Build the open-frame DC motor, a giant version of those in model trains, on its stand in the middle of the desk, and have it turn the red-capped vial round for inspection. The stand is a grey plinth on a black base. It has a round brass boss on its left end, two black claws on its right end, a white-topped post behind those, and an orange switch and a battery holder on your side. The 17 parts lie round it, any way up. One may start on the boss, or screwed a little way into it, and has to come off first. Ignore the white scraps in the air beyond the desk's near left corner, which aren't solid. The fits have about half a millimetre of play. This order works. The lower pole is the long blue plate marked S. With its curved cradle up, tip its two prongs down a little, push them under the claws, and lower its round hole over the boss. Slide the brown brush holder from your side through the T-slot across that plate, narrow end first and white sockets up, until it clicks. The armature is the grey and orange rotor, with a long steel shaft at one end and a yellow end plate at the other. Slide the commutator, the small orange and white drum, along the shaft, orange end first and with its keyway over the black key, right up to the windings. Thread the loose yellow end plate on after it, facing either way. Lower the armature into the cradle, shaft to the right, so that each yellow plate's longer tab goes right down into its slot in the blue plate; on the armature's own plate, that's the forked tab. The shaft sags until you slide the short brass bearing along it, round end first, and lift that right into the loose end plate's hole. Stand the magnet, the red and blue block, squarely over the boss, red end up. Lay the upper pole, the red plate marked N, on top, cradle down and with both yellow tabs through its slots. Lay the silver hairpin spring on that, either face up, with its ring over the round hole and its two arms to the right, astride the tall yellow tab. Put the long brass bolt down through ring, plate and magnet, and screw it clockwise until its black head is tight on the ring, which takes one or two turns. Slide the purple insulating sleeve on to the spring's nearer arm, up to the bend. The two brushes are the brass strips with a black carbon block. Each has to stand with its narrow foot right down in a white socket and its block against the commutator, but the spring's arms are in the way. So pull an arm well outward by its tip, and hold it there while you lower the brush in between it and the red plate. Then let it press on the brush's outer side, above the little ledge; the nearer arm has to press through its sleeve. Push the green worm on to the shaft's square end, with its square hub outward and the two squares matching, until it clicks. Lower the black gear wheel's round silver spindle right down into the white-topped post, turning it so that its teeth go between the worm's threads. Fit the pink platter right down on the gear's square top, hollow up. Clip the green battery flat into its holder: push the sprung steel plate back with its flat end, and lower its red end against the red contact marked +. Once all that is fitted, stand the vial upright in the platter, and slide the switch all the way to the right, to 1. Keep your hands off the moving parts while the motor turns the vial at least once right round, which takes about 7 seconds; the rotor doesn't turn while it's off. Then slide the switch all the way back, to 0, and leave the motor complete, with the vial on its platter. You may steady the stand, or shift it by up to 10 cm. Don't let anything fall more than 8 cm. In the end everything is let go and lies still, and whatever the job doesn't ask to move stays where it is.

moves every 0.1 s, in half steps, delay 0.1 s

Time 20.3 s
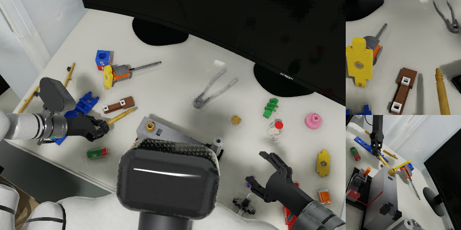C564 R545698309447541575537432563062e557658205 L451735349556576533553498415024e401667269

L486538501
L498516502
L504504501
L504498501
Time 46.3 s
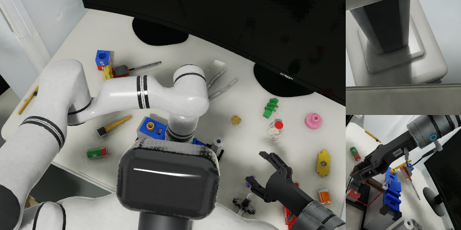C564 R545698309447541575537432563062e557658205 L497721307487596477411499546030e455641324

L508498511e508482507
L508498511e508480507
L504498511
L504500511
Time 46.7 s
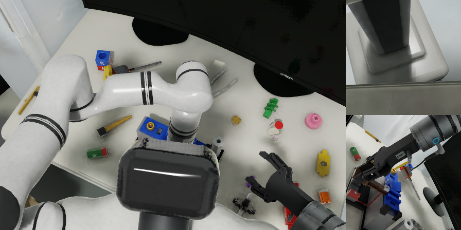C564 R545698309447541575537432563062e557658205 L498721308486596476412499547030e456640324

L504500509
L504500509
L504500509
L504500511
L504500509
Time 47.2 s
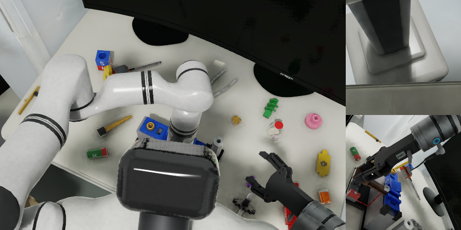C564 R545698309447541575537432563062e557658205 L498721309487596476411499547030e457639324

hold
L497498495
L497498495
L499500496
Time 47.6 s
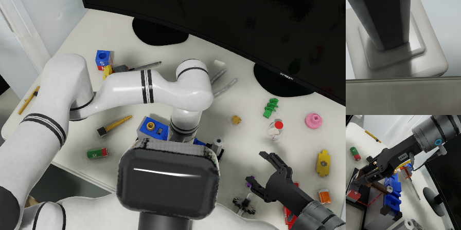C564 R545698309447541575537432563062e557658205 L499721310487596477411499546030e457639324

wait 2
L506500509
L513500522
L516500527
L516500527500498500490
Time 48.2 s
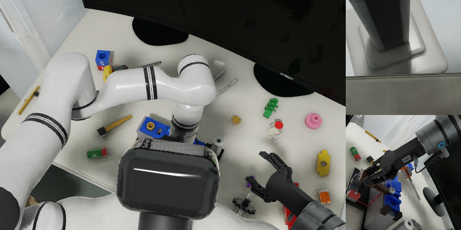C564 R545698309447541575537432563062e557658205 L500720313487596476411499546030e459638324

L511500516
L509502514
L510502516
L512502518e520482498
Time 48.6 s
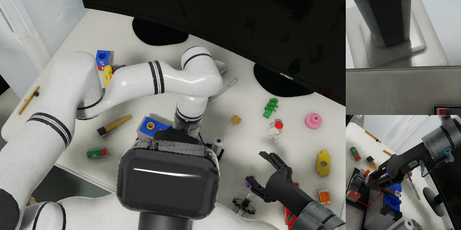C564 R545698309447541575537432563062e557658205 L502720317487596476411500546030e462636324

L509502512e514482499
L509500514
L510500516
L510500516
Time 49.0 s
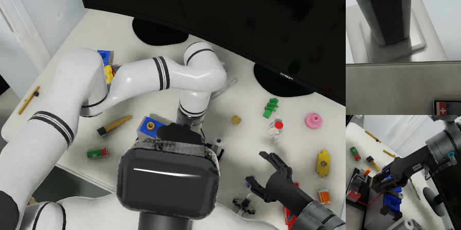C564 R545698309447541575537432563062e557658205 L503721319487596476411499546030e464634324

L510500516
L507502513
L506502507
L503500504
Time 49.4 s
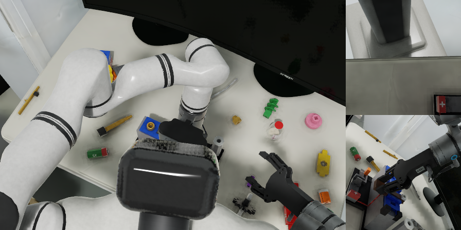C564 R545698309447541575537432563062e557658205 L504721321487596476411499546030e466633323

hold
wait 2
L500500502500500500514
L500500502500500500507
L500500502500500500505
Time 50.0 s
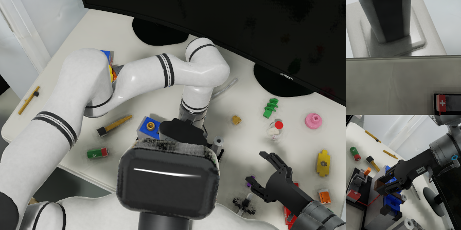C564 R545698309447541575537432563062e557658205 L504721321487596476411499546038e466633323

hold
hold
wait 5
R504502499500496492500 L502486502
R506502501501494484500 L505472505
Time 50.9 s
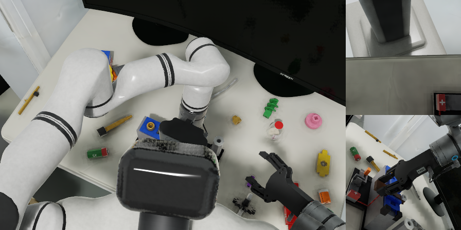C564 R545698309447541574536432564062e558658205 L505720321487596476411500546037e465632323

R522512508501490463500 L495452517502498498500
R537520511500484449500 L485438526
R556526515500478439493 L471450526504498489500
R569532518496474433493 L468468523508500480500
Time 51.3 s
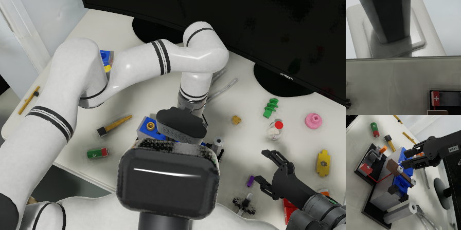C564 R552702310456558569504425566060e566657207 L503710323491597477412503546037e458629326

R578534523494468434492 L456478523509496474500
R583534526493464436500 L452480526510496469500
R587536525491462437494 L443482530510496469500
R589536526487460439500 L443484528510494469500
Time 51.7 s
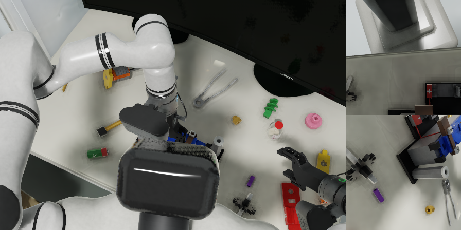C564 R569710315472578556456438565052e584656218 L496705327512598483414519547037e434631329

R594538528484456442494 L440484527512494469500
R594536530482454444500 L440486525512494471500
R596538529479454447500 L440488525512494471500
R596540531477452450500 L441488520512494469500
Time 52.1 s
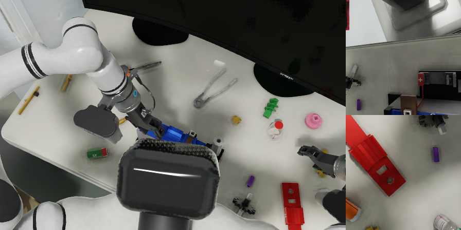C564 R587719319491592538419471550046e599652235 L486701332536593492420535549037e408635319

R588544533479456457500 L439488519512494469500
R578546533479462466500 L438490517510494469500
R550538524488478480500 L440490515510494467500
R527528521498492492500 L442490514512492467500
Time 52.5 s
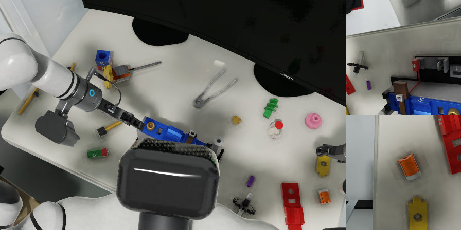C564 R603728325506597524404498529046e605649250 L475697336557582501430548553037e390640300

R508518507 L442492514512492467500
R499504504 L445490511511492465500
L451488510510492461500
L455488507512494459500
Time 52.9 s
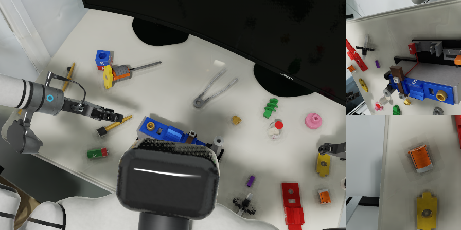C564 R604730326506597524404499528046e605649253 L464694340576564512442558558037e385646281

L462488506512494461500
L472488504513494463500
L486492501508494472500
L498498498502496481500
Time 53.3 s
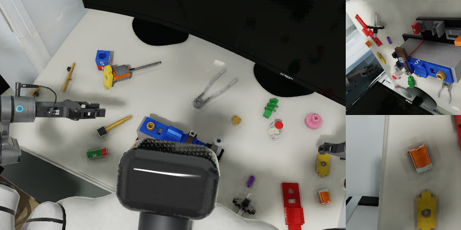C564 R604730326506597524404499528046e605649253 L458692342588542520455564562037e387653273

L502498498502500491500
hold
hold
hold
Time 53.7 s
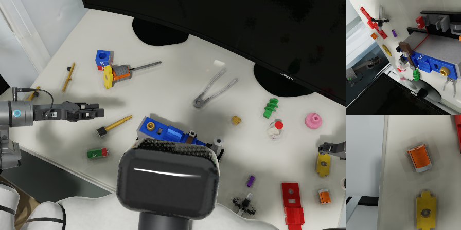C564 R604730326506597525404499528046e604649252 L458692342590539521457565563037e389655272

hold
R496516482
R491532467
R494526471
R495522477
R496524478
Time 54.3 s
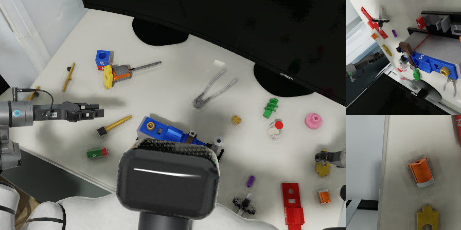C564 R603735322506597525404499528046e603651248 L458692342590539521457565563037e389655272

R492526473
R497522486
R499522494
R502518498
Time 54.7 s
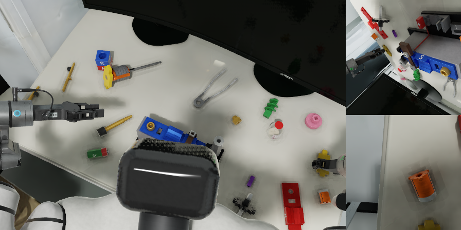C564 R602740318506597525404499528046e601653245 L458692342590539521457565563037e389655272

R500510498
R502510500
R502512502
R502512502
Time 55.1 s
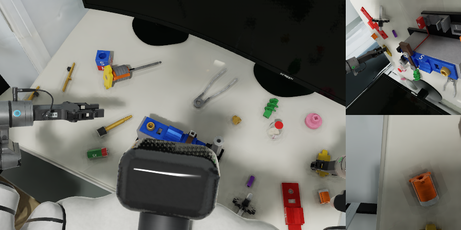C564 R602742318506597524404499528046e601654245 L458692342590539521457565563036e389655272

R501512504
R503512504
R500508502
hold
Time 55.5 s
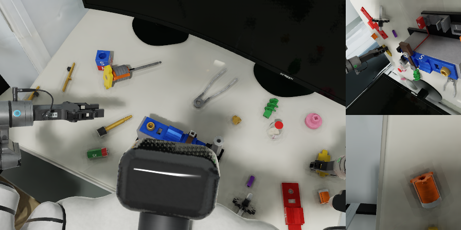C564 R602744319506597525404499528046e600655246 L458692342590539521457565563036e389655272

hold
hold
hold
R502500500500500500460
R502500500500500500460
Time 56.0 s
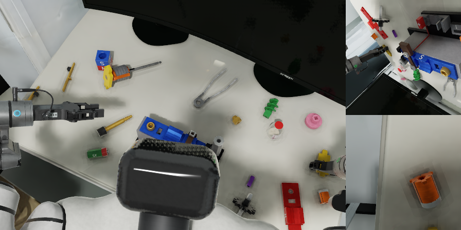C564 R602744319506597525404499528034e600655246 L458692342590539521457565563036e389655272

R502500500500500500466
R500500500500500500469
R500500498500500500469
R500500500500500500469
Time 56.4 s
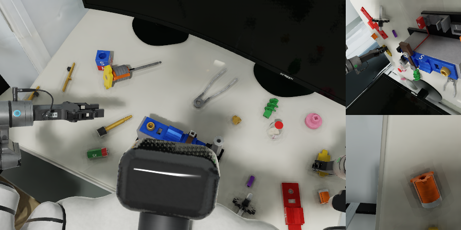C564 R602744319506597525404499528032e600655246 L458692342590539521457565563036e389655272

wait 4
R500484500
R500470500
R478448504503508505490
R454432505505516513490
R432440506508528531490
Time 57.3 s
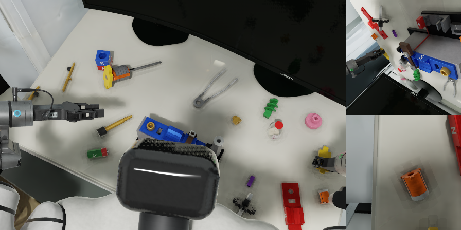C564 R597734320502596526406493534032e601654244 L458692342590539521457565563036e389655272

R423452504511540545490
R415460503509544551490
R411462504505542552490
R409462507501542555490
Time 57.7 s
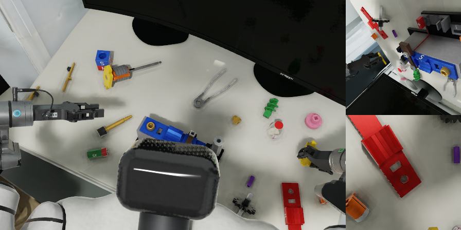C564 R581725322480591535429461559032e598656240 L458692342590539521457565563036e389655272

R407462507499540555490
R408462509495538556490
R408462509491536557490
R410464509487534558490
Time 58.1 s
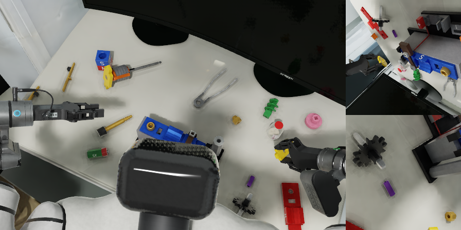C564 R562717324456579542469443576032e593660237 L458692342590539521457565563036e389655272

R410464509486534560490
R410464510484530561490
R410464510482528559490
R412464510478524560490
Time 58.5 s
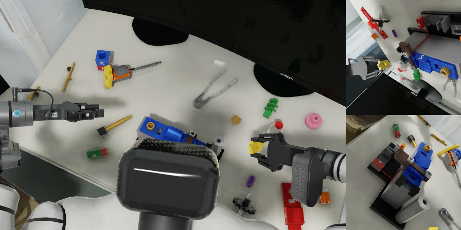C564 R544710325435561546512449585032e585666237 L458692341590539521457565563036e389655272

R412466508476522560490
R410468509472518561490
R410470510472516561490
R414478510473510557490
